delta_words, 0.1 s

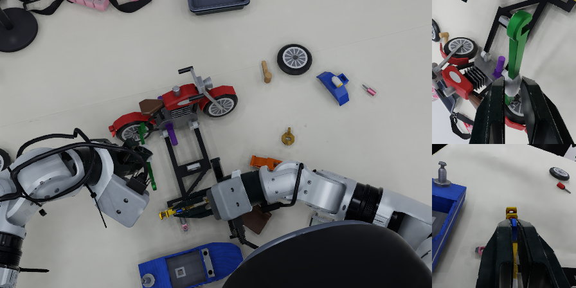R -53 630 124, -94 26 -23, -30 -28 91, 5. L -107 595 195, 53 77 35, -56 63 -53, 13. Camera 684, 0 94 34, 100 0 0

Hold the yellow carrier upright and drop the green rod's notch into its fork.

R left 3 up 2 away 8 tipnear 9 tipright 3 close 5 L down 9 near 3 tipaway 8 tipleft 4 close 13
